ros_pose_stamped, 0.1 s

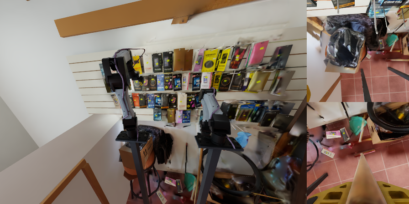R 223 -284 32, 36 -11 -93, -24 -97 3, 22. L 279 288 555, 45 -3 -89, -3 -100 1, 94. Camera -416 12 672, 91 18 -36, 16 -98 -7
right_pose: {position: {x: 0.2229, y: -0.2838, z: 0.0325}, orientation: {x: 0.975, y: -0.116, z: 0.188, w: 0.036}}
right_gripper: {position: 0.0218}
left_pose: {position: {x: 0.2786, y: 0.2883, z: 0.5546}, orientation: {x: 0.973, y: -0.014, z: 0.231, w: 0.011}}
left_gripper: {position: 0.0944}

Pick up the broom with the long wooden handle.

right_pose: {position: {x: 0.2487, y: -0.2767, z: 0.0616}, orientation: {x: 0.961, y: -0.107, z: 0.250, w: 0.049}}
right_gripper: {position: 0.0169}
left_pose: {position: {x: 0.2785, y: 0.2883, z: 0.5547}, orientation: {x: 0.973, y: -0.014, z: 0.231, w: 0.011}}
